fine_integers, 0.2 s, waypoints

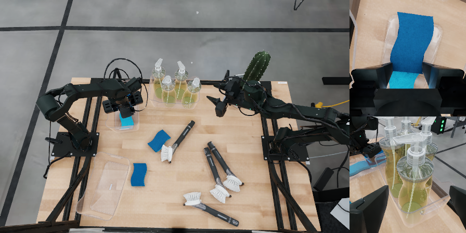R 188 -133 226, 47 82 -33, 87 -50 0, 62. L 202 286 41, 20 8 -98, 35 -94 -1, 55. Camera -291 27 1039, 40 0 -92, 2 -100 1
18760,-13325,22600,-18767,-10928,-13409,6179,20247,28575,4145,-30300,-5476,-3325,5507

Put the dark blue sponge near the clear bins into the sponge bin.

18754,-13340,22566,-18931,-11005,-13304,6242,20293,28496,3908,-30293,-5481,-3406,1533
